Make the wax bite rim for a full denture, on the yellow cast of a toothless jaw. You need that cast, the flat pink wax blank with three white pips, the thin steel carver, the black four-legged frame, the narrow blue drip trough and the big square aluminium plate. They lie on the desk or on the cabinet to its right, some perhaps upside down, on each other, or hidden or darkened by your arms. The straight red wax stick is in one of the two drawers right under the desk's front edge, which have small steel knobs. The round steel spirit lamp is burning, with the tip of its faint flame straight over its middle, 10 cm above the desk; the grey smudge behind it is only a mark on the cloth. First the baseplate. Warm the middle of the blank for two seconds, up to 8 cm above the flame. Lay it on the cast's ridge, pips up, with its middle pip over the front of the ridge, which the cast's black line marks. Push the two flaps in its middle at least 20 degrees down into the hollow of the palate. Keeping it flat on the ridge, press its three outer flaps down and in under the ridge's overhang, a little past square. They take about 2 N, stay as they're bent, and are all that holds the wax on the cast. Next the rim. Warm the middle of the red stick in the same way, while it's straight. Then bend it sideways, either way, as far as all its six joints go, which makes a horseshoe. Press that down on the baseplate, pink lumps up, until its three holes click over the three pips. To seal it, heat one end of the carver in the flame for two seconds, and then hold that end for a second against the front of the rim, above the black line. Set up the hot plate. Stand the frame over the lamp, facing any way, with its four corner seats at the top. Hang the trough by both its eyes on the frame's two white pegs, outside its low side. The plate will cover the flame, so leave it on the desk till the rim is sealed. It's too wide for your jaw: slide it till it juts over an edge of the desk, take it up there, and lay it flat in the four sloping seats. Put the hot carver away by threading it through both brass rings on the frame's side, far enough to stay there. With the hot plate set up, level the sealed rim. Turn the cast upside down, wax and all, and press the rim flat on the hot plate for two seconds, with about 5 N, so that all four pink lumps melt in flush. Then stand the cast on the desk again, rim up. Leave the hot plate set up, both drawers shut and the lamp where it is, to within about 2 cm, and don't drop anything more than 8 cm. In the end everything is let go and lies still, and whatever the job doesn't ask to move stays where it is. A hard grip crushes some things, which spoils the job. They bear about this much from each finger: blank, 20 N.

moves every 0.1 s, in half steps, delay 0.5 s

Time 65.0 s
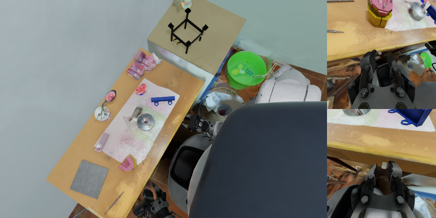C575 R525733297414540532534500594028e618652317 L483717216450551570570476567030e491630117

L503516500498498511500
L506518501498498511500
L504514502500498510500
Re511500487 L504514502499498508500e529520506
Re511500487 L504514502499498508500e531518505
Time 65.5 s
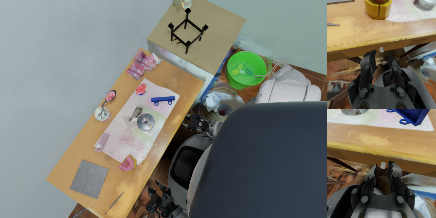C575 R526733297414540532535499594028e618652316 L485724216439542567570490570030e498643122

L504514499499496508500
L504508499499498506500
L503504500
hold
hold
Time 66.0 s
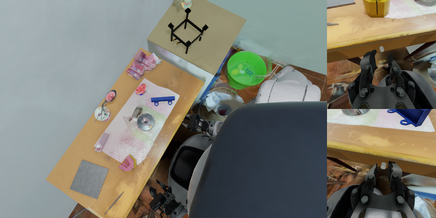C575 R526733297414540532535499594028e619652315 L486728217435537566570497571030e502648125

hold
hold
hold
hold
R514494495 L487506512
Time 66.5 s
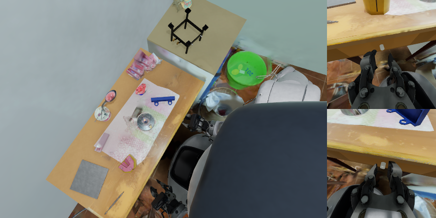C575 R526733297414540532535499594028e620652315 L486729217433536565569499572030e504650126

R526490491 L475512523
R527490490 L472512526
R521492495 L480508520
R519492496 L487506512
R519492496 L490506510e510504500
R516494495e517490490 L490506507e512504499
R513494498e518490487 L492504503
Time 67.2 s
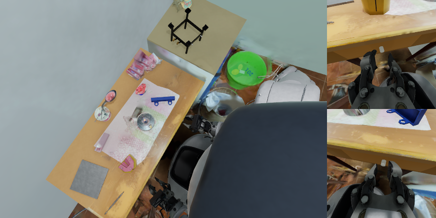C575 R529732296414540532535500594028e621651315 L483731220433536565569499572030e504651127

R515496497 L495504504
R514496495 L495504506
R512494496 L493502508
R506496498 L494500505
L497500502500500500470
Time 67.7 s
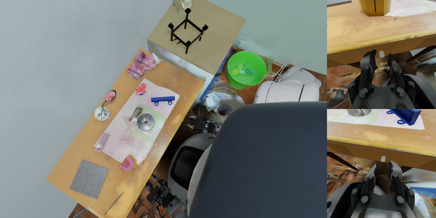C575 R533730294414540532534499594028e624648314 L480732222433536565569499572030e505653129

L498502501500500500470e510500497
L498500501500500500482e510500497
L500500500500500500486
L501500502499500498486
L498500501499500498486
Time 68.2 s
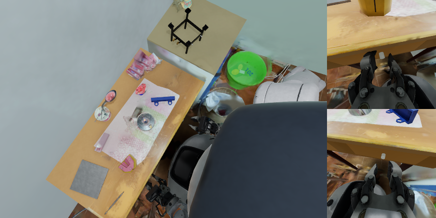C575 R535729293414540532535500594028e626647313 L480733223433536565569499572019e505653129

hold
hold
hold
hold
L527500485
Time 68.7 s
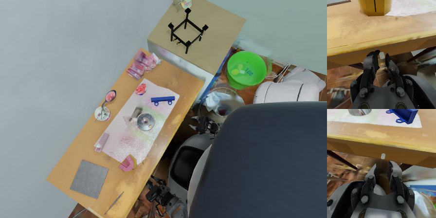C575 R535729293414540532535499594028e626647313 L479733223433536565569499572015e506653129

L552500469
L545502474
L547502473
L558500465e545492480
L549500472e543492481
L547500470
L557500466
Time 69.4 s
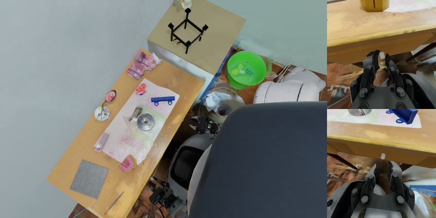C575 R535729294414540532535499594028e626647313 L485733220433536565569499572015e509653127

L547500473
L543500474
L544500472
L547500473e543490488
L528500484e536492491
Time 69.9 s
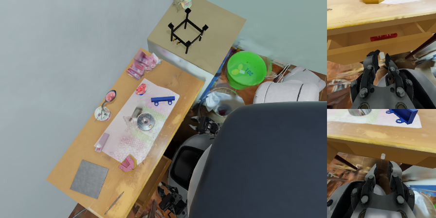C575 R535729294414540532535499594028e626647313 L497733212433536565569499572015e516651124

L524500485
L524500485
L525500484
L522500486
L519500489
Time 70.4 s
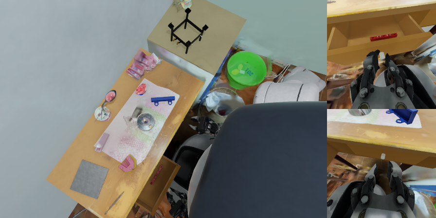C575 R535729294414540532535499594028e626647313 L506733207433536565569499572015e522650122

L517500490
L516500491e526492495
L516500491e528492494
L515500489
L511500495
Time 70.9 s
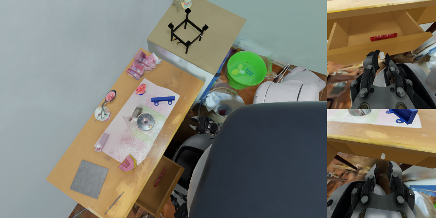C575 R535729294414540532535499594028e626647313 L510733204433536565569499572015e526649121

L508500497
L505500496
L505500496
L505500496
L505500496
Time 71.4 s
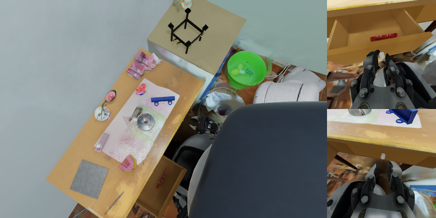C575 R535729294414540532535499594028e626647313 L513733203433536565569499572015e529648120

hold
hold
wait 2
L500500500501500502516
L500500500501500502516
L500500500500500500513
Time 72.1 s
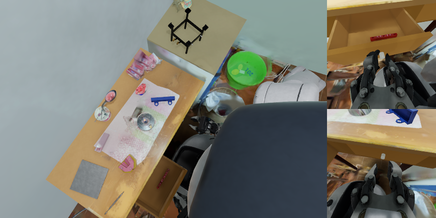C575 R535729294414540532535499594028e626647313 L513733202433537565569499572015e529647120

hold
hold
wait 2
L517488483500498497500
L536476464502496496500
L530476466504492485500
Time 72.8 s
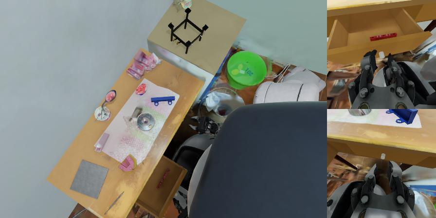C575 R535729294414540532535499594028e626647313 L514733202433536565570499572029e530646119

L511478477506486478500
L492476489509482476500
L490478493510482470500
L483478497512482469500
L482478499512480469500e495466479
L482478499512478469500e496466481
L482478499512478469500
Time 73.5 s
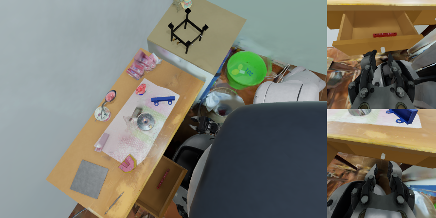C575 R535729294414540532535499594028e626647313 L518727196433542561561486578029e530641115

L481478501512480469500
L481478501512480469500
L480480500512480469500
L480482500512480469500
L481484501512480469500
